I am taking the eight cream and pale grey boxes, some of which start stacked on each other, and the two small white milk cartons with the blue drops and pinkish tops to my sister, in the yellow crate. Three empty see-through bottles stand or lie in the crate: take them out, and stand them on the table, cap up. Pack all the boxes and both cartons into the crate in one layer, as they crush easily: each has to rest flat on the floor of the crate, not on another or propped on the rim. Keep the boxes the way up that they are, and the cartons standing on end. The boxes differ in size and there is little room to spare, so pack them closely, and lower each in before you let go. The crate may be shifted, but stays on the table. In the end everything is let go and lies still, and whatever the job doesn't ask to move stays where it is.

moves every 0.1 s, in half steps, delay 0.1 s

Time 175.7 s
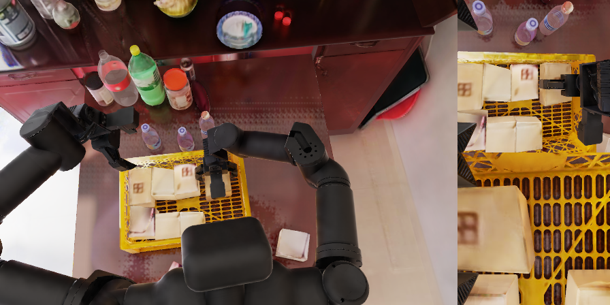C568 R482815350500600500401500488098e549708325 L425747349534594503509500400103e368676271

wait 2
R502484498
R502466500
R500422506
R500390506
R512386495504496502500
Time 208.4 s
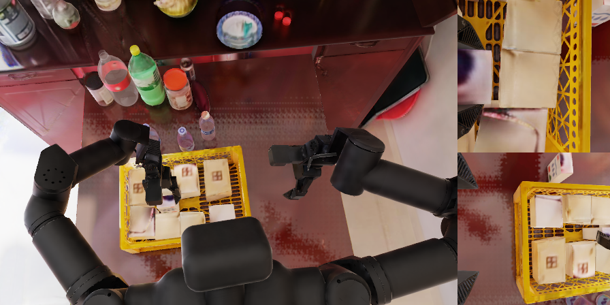C568 R533753329466594497491500600096e619682283 L438804323504594466401500488062e392696302

hold
hold
hold
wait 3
L502500500500500500514
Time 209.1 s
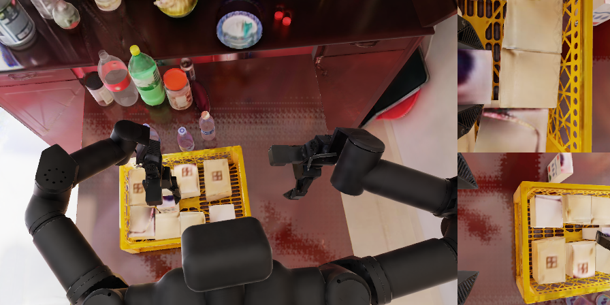C568 R533753329466594497491500600096e619682283 L438804323504594466401500488062e393696302

L502500500500500500514
L500500500500500500511
hold
hold
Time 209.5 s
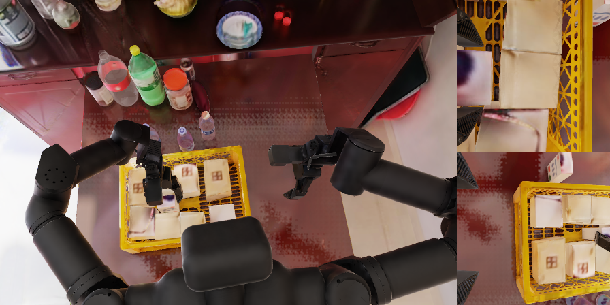C568 R533753329466594497491500600096e619682283 L439804323504594466401500489075e392696302

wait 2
L500482500
L500464498
L496428502
L494402504
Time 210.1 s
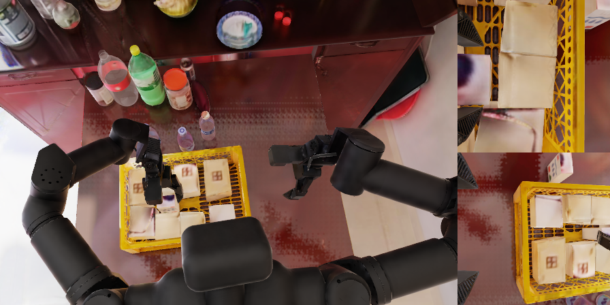C568 R533753329466594497491500600096e619682283 L439797322504594465401500489075e390692301

L496390508
L496390506
L494434506
L494480506
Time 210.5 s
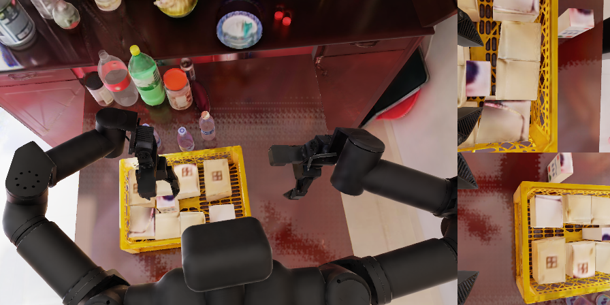C568 R533753329466594497491500600096e619682283 L439777324505594466401501489075e386683298

L496500500
L496500498
L496500498
hold
L496500500
L496500500
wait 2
L506504494e502500502
L529512482496498500500e506504506
L558520461494498498500e513508513
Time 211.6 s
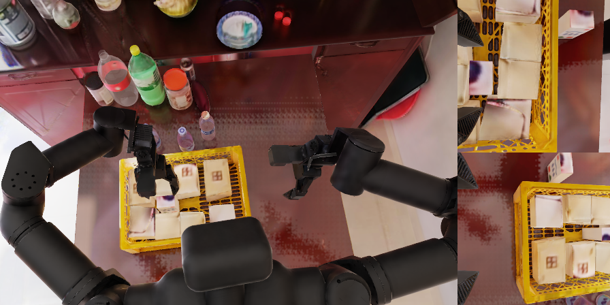C568 R533753329466594497491500600096e619682283 L440778323504594466401500488075e386682298

L585528436490498495500e519512517
L599532415488500495500e525516521
L602534397488500497500e527520523
L598530383486500497500e529522524
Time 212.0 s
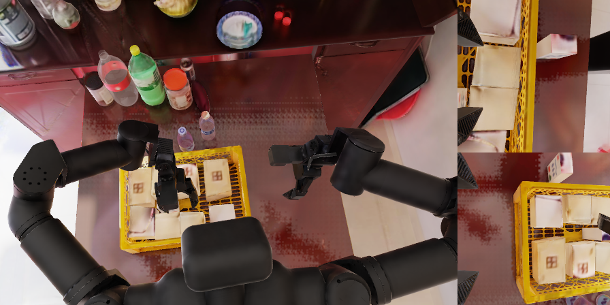C568 R533753329466594497491500600096e619682283 L459784308508591460401501484075e391685301

L589524375486502497500e531522524
L575518376488502499500e531522522
L560512383490502499500e527522517
L545506398492502500500e523520515
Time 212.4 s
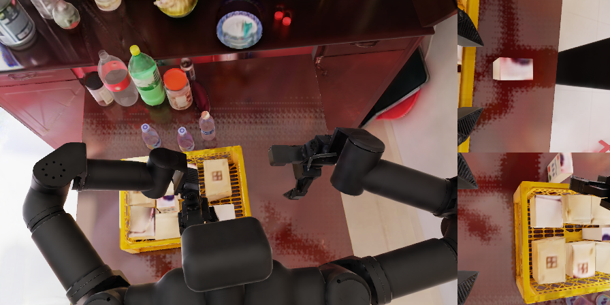C568 R533753329466594497491500600096e619682283 L474788287509589454402501482075e396688305

L530502419492502500500e519514511
L519500449e514508507
L507500478e506504502
L502500492
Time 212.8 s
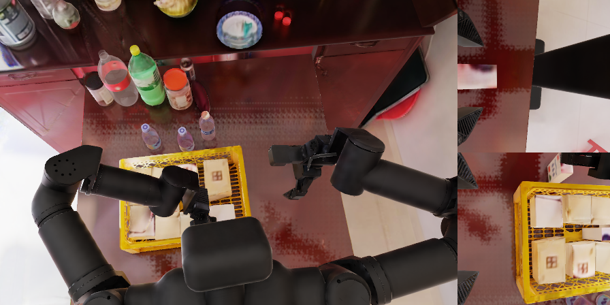C568 R533753329466594497491500600096e619682283 L479789274508587451401500483075e399691307

hold
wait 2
L502512498500500500496
L502524500
L498530500
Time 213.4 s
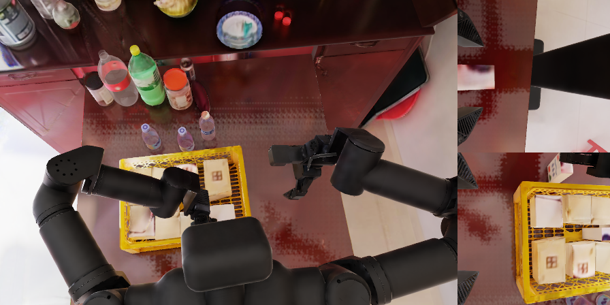C568 R533753329466594497491500600096e619682283 L479790274508587451401500483074e399691307

L498528498
L500524498
L500522500500498500500
L500520500
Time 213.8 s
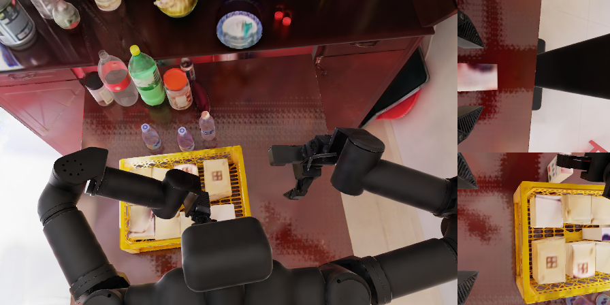C568 R533753329466594497491500600096e619682283 L479796274509587451402500482072e401695307

L498518500
L498518500
L500516500
L500514500
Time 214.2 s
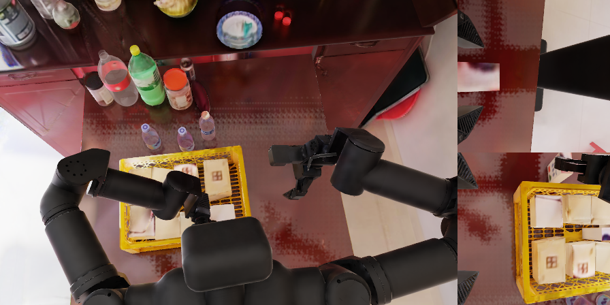C568 R533753329466594497491500600096e619682283 L479799274509587451402500482072e401696308

L500514500
L500512500
L500512498
L500510500500498500500
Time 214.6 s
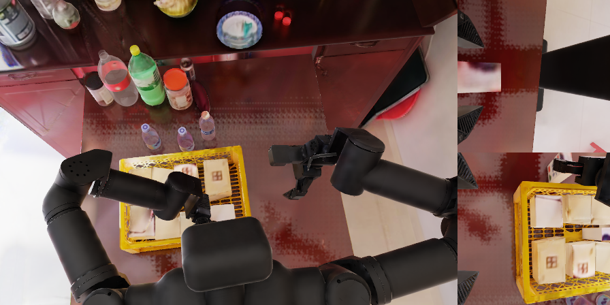C568 R533753329466594497491500600096e619682283 L479802274509587451402500482072e402698308

L498510500
L498510502
L498510500
L500510500
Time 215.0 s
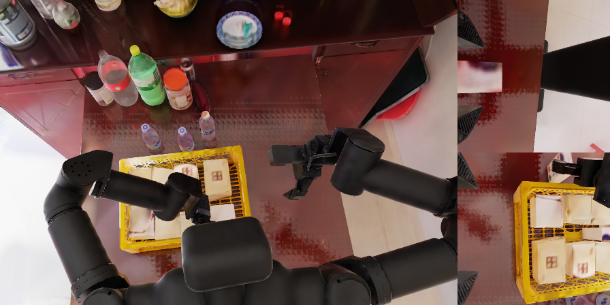C568 R533753329466594497491500600096e619682283 L479803274509587451402500481072e402699308

L500510500
L500510500
L500512500
L500512500
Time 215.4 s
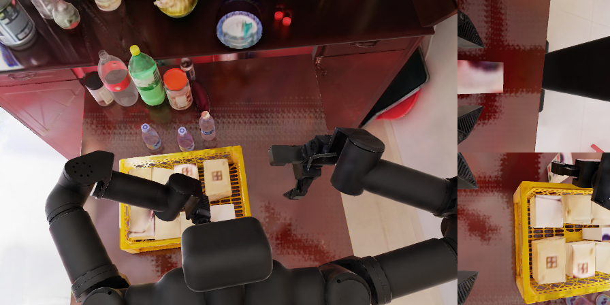C568 R533753329466594497491500600096e619682283 L479805274509587451402500481072e403700308

L500506500
hold
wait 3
L500502500500500500494
L500502500500500500494
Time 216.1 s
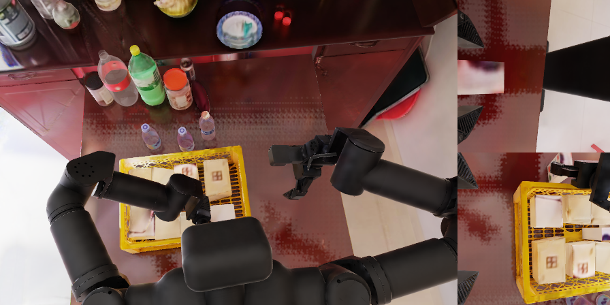C568 R533753329466594497491500600096e619682283 L479806274509587451402500481071e403701308

L500500500500500500487
L500500500500500500487
L500500500500500500487
L500500500500500500487
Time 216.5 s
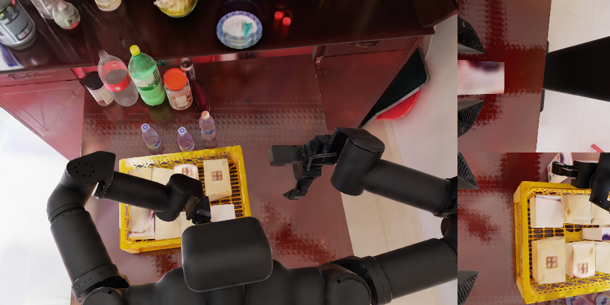C568 R533753329466594497491500600096e619682283 L479806274509587451402500481056e403701308

L500500500500500500487
L500500500500500500487
L500500500500500500487
L500500500500500500487
